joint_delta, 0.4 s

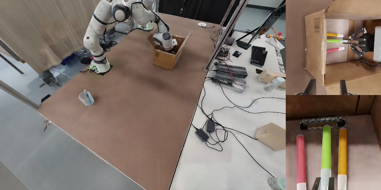R joints 35 40 2 -99 53 149 -95, 552 -37 69, 1 55 -83, 100 -4 -1, 14. L joints 11 -2 -31 -112 -33 118 -7, 525 222 385, 1 -53 -85, 2 -85 53, 34. Camera 846 -1152 849, -29 50 -82, 87 49 -1

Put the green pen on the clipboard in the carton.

R501513503509511511483486 L500500500500500500500501
